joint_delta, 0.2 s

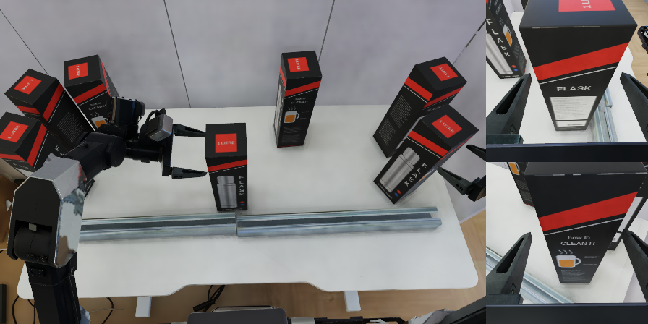R joints -46 111 -67 12 69 -53, 363 -486 255, 82 50 -27, 52 -85 0, 96. L joints -13 126 -92 17 -71 49, 401 80 257, 0 -96 -26, -100 0 0, 97. Camera 21 -11 891, 49 0 -87, -3 -100 -1

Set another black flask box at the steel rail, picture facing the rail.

R487469531483486524501 L520468555445517458501
